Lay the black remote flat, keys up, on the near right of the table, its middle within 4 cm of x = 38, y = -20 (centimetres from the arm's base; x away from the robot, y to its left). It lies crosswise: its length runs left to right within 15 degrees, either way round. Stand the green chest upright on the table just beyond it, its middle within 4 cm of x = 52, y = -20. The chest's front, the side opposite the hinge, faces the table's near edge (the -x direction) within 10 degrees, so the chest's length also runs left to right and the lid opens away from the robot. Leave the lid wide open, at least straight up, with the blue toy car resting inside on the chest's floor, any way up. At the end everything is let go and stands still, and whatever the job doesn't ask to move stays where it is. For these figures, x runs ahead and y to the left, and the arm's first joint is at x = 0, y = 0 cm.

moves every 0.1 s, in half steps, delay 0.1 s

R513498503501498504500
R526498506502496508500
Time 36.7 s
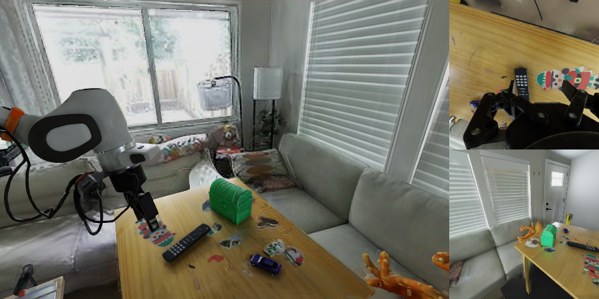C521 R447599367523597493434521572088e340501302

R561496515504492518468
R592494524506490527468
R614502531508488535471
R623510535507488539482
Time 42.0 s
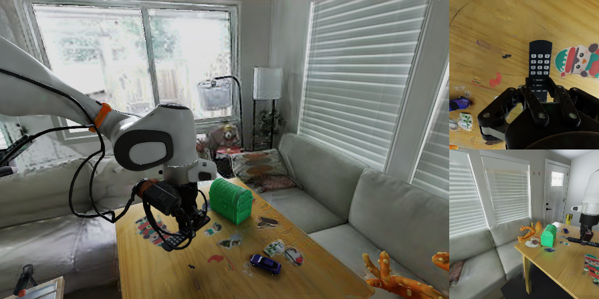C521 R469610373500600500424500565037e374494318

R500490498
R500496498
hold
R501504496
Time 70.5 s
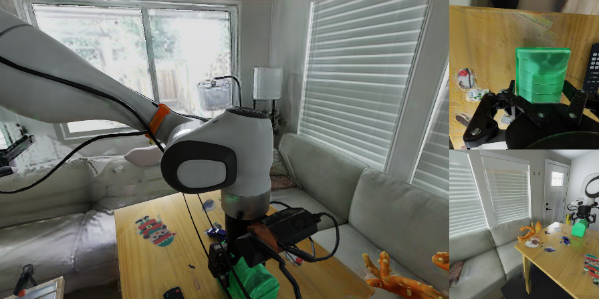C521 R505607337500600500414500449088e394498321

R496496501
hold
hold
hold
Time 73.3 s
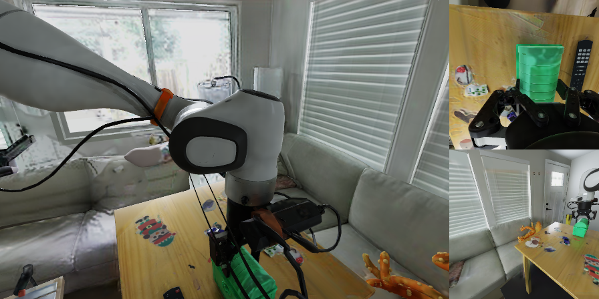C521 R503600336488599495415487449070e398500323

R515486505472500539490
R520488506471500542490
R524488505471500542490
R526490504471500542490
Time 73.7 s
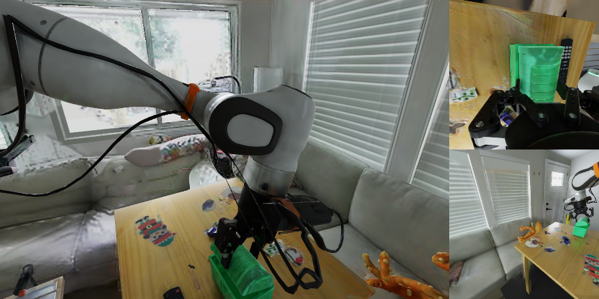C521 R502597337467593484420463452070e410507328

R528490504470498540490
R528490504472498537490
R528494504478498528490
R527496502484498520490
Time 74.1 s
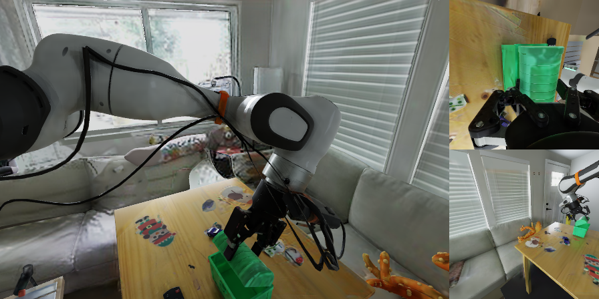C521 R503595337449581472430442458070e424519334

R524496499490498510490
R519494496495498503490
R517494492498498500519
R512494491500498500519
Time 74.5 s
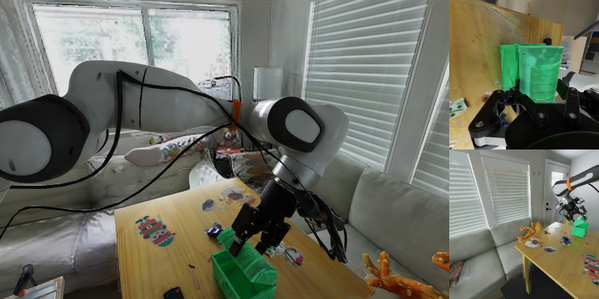C521 R505595338445578469433437461069e430527337

R508496492500498500519
R506498492500498500512
R508496500
R512490506
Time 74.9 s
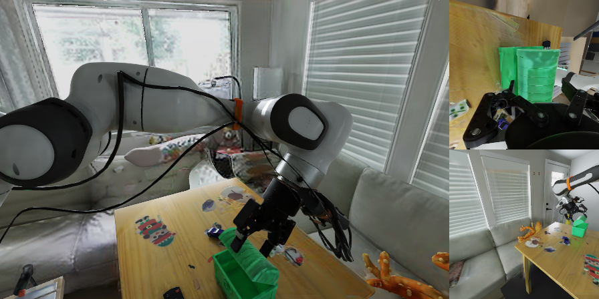C521 R506594337446578469433437461088e431528337

R518476516506498492500
R524464523511498483500
R514458527523498464500
R503456530533500447500
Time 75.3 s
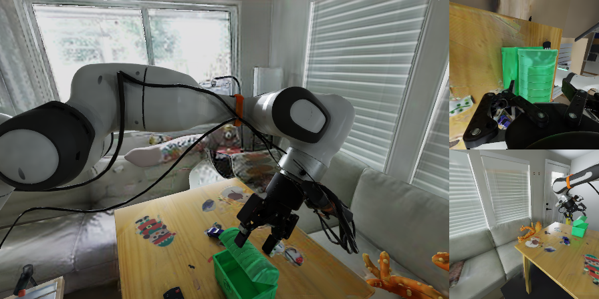C521 R510590339451581469430442459088e429525335

R480462527541500437500
R450468524539504448500
R413482522545506445500
R383518519549506444468
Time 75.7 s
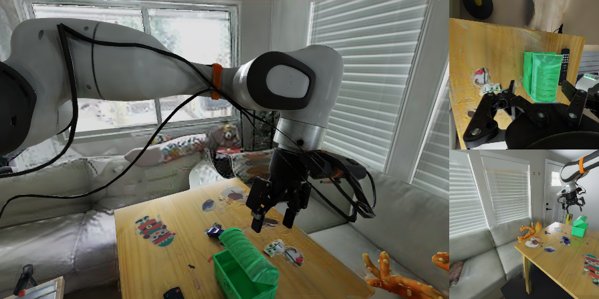C521 R519577342482597483417476449088e414511330

R371546517553504437468
R356568517556504432471e214410381
R345582515563504424482e207438374
R337588515567502417492e207466366
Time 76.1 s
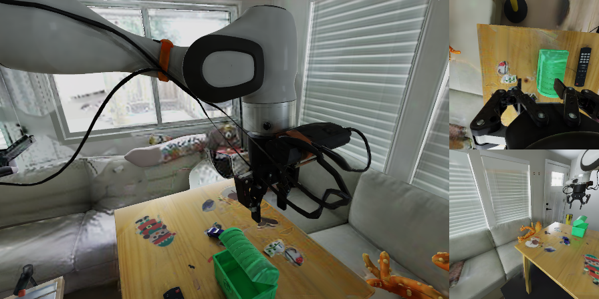C521 R518572344513599501416512448056e391498320

R328592513570500410500e219492355
R325596507570500410500e252514341
R324600501568500413500e303536311
R330604494556502430500e358546311
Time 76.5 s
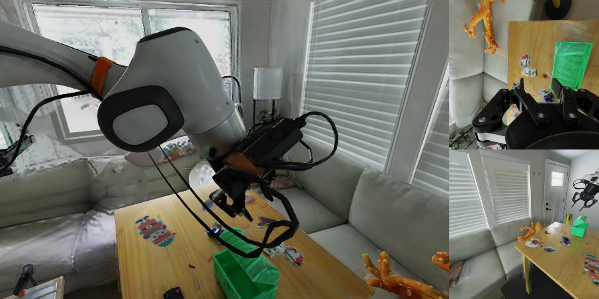C521 R512571347550583526431556454056e369495307

R342604491546502449500e410552313
R370584497532502470500
R410544508524498486500
R445516509517500494500
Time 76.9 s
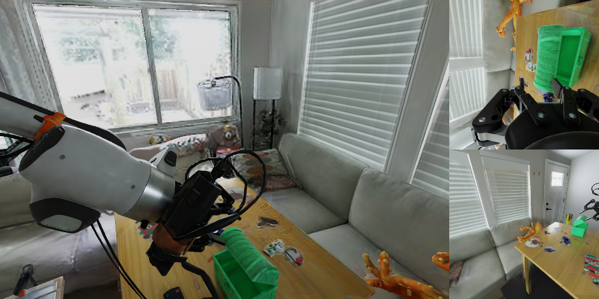C521 R497583346567565536445576464056e358498292

R464506504512500497500
R471508500510502500500
R471512500510502500500
R473512500508502500500
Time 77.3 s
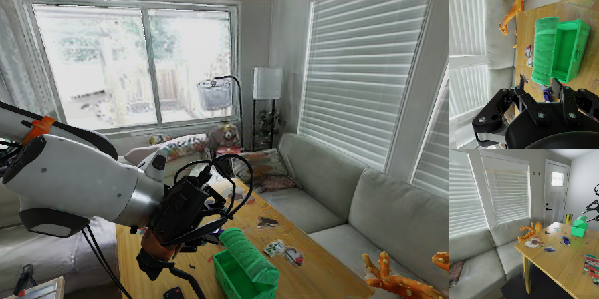C521 R495583346567564538446577466056e356500288

R480508501506500501500
R488502501
hold
R502496500
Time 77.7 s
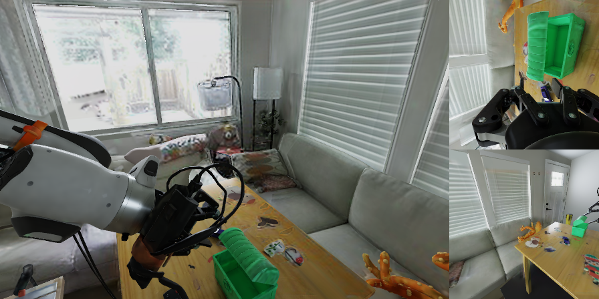C521 R492584346567562540446578469056e355501285

R504500501
R506502501
R506502501
R506502499
R506502499
R506502499
R506502499
R506502499
R506502499
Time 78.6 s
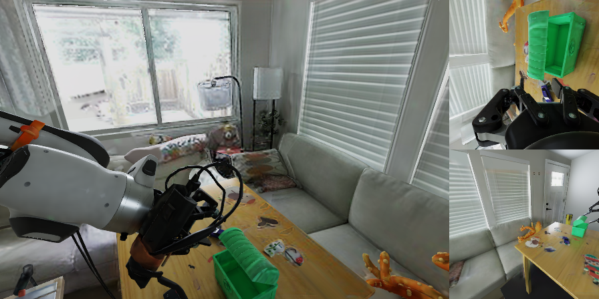C521 R492584347567562540446578469056e355501284

R506500499
R504500499
hold
hold
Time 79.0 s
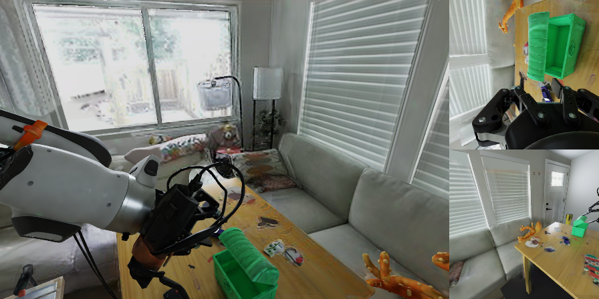C521 R493584346567563539446578468056e356501285

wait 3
R503500503500500502500
R505502505498502502500
R513510511497502507500
R521518518496502509500
R530528522496502509500
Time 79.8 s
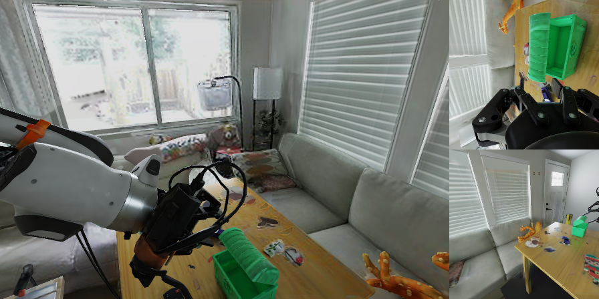C521 R494584347567564539445577467056e358500287

R537536526498504509500
R539540526499504506500
R540538522
R534530515
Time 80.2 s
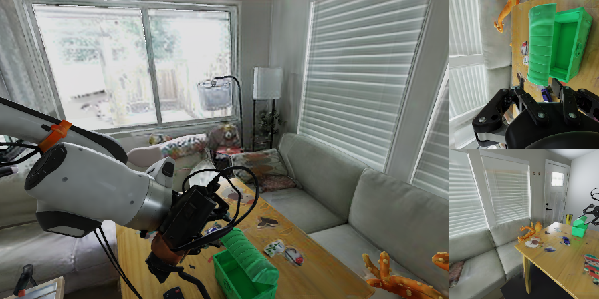C521 R498589350565566538443575466056e366498290

R527520510
R518510506
R511502502
R506498501
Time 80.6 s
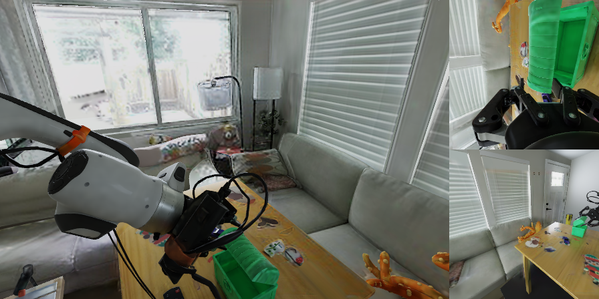C521 R501592352564567537442574466056e372498291

R504498499
R504498499502502500460
R502498500502502500460
R502498500502502500460
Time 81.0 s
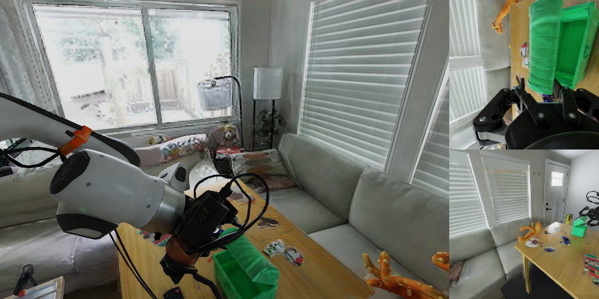C521 R501592352565567537442575467043e372498291

R500498502502502500460
R500498502502500500463
R500498502500500500463
R500496502498500502463
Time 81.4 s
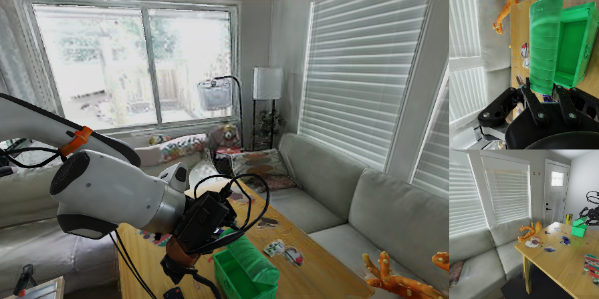C521 R501592352565566537442575467037e372498291

R500494502497500507490
R502492502493500514490
R504490501486500522490
R510490500480500531490
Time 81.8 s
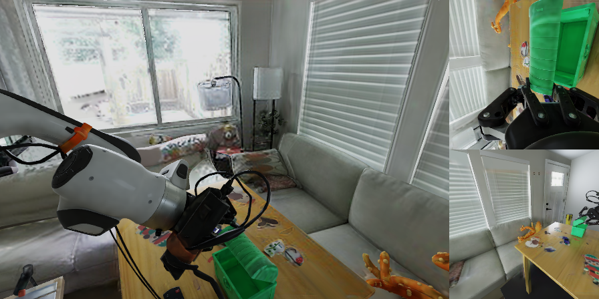C521 R501590353562569536439572466037e370497295

R516492498474500539490
R519498496469500546490
R523502493466502551490
R525506492465502553490
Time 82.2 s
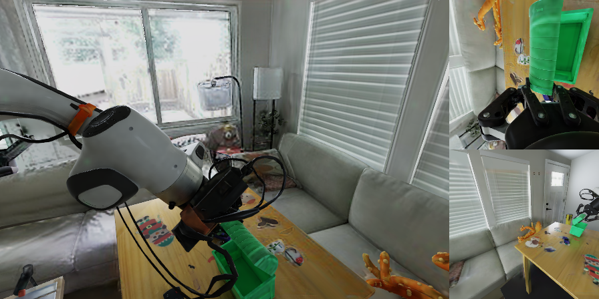C521 R502588355546584529427555458037e368495307

R527510492465502553490
R531512491463502554490
R533514490463502554490
R535518490463502554490
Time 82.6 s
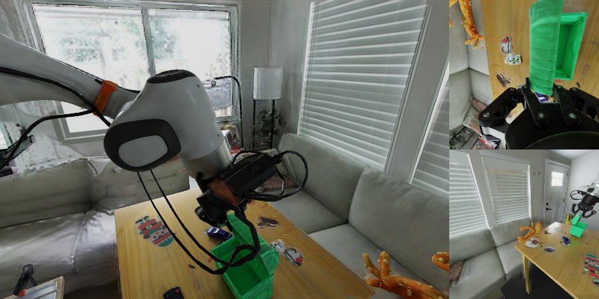C521 R503587356523596517417528452037e377495315

R535518490463502554490
R535522490463502552490
R535522490462502550490
R534522488465502545490
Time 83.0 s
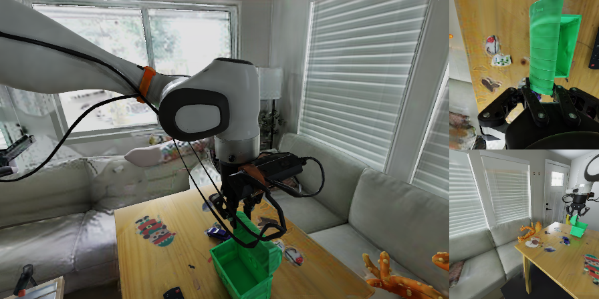C521 R505589358498600503414500449037e392499323

R530520487470502540490
R525516484476502530490
R520510481479502523490
R513506476485502514490
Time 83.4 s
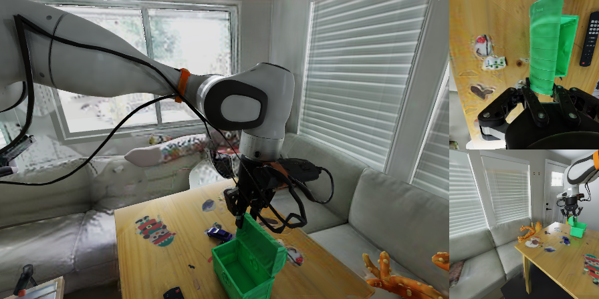C521 R508591360483598493415482450037e405505331

R508504473488502509490
R504502472489504507490
R499502469491504506490
R499502469491502504490
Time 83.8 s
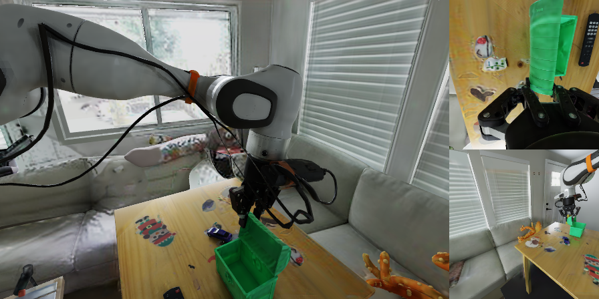C521 R510591360481598491416479451037e409507332

R499502476493502504490
R499502486
R497502497
hold
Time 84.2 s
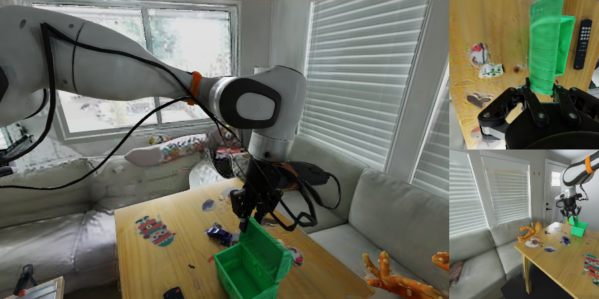C521 R510591356479597488416476452037e410507332

hold
hold
hold
hold
